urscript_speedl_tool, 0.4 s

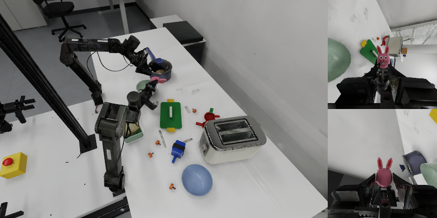R -50 619 693, 56 -16 82, -30 88 38, 44. L -81 590 737, 72 48 -51, 33 -87 -36, 21. Camera 798, 0 78 63, 100 0 0

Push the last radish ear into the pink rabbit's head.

speedl(in_tool([-0.003, 0.001, -0.001, 0.00, -0.01, 0.00]), a=5) # right
rq_move(255) # right
speedl(in_tool([0.000, 0.000, 0.000, 0.00, 0.00, 0.00]), a=5) # left
rq_move(102) # left
